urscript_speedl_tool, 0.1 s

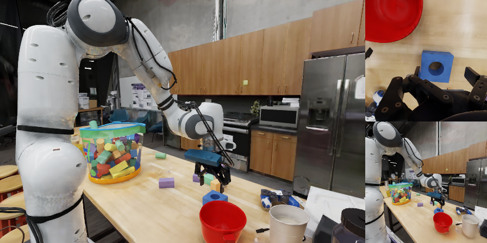R 104 384 653, -1 100 -1, -77 0 64, 88. Camera 459, -1 16 99, 100 3 0

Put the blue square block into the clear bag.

speedl(in_tool([-0.001, -0.009, 0.032, 0.03, -0.02, 0.04]), a=5)
rq_move(0)
